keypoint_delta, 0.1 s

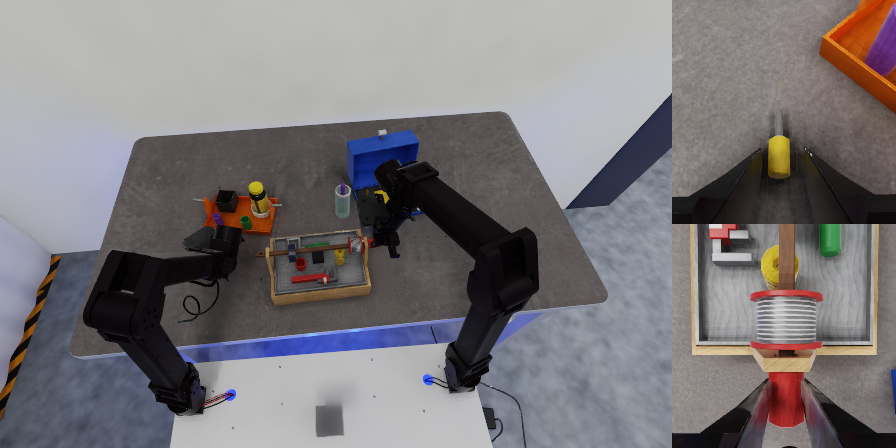R 90 749 443, -32 95 -3, -12 0 99, 21. L -353 868 468, -47 72 51, 74 1 67, 27. Camera 881, 0 83 55, 100 1 0

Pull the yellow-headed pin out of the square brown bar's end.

R500500500498500521503500479 L501499501504499503497499497
